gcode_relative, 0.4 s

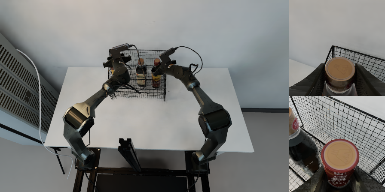R 464 -76 244, 65 47 -59, 60 -80 1, 28. L 481 156 310, 87 31 -38, 34 -94 0, 35. Camera -139 -31 982, 48 3 -87, 2 -100 -2

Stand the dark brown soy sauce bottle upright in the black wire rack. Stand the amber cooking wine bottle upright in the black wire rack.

T1 G91 G1 X-3.3 Y-1.0 Z-9.7 A-0.4 B1.2 C0.4 S65.0
T2 G91 G1 X-1.4 Y0.7 Z-29.5 A0.0 B0.2 C0.2 S18.6
